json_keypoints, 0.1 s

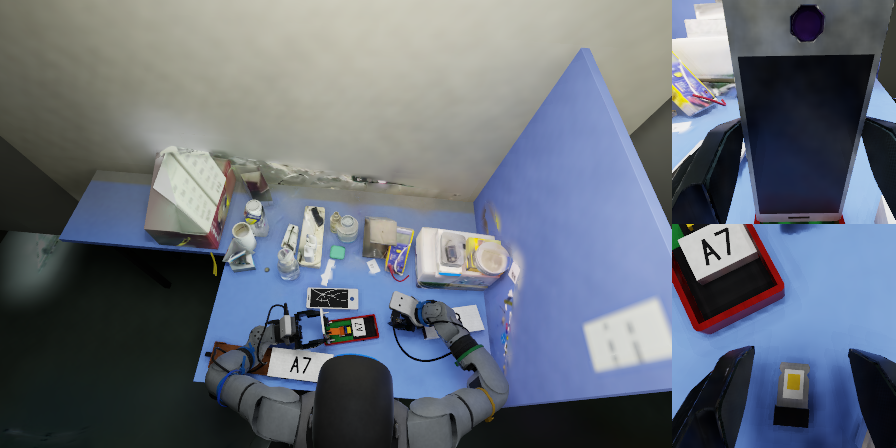R 278 -121 46, 17 57 -81, 96 -28 0, 53. L 214 78 103, 21 -97 11, -98 -22 -1, 64. Camera 6 42 1026, 50 2 -87, 8 -100 2
{"right": {"points": [258.0, -188.7, 142.5, 243.3, -110.3, 45.7, 313.0, -130.8, 45.9]}, "left": {"points": [188.7, 194.8, 89.7, 173.3, 69.3, 102.3, 255.2, 87.4, 103.2]}}

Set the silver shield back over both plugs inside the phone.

{"right": {"points": [261.6, -204.3, 146.4, 253.4, -124.0, 50.2, 322.7, -149.7, 51.3]}, "left": {"points": [188.7, 194.8, 89.8, 178.9, 70.5, 102.4, 249.7, 86.1, 103.2]}}
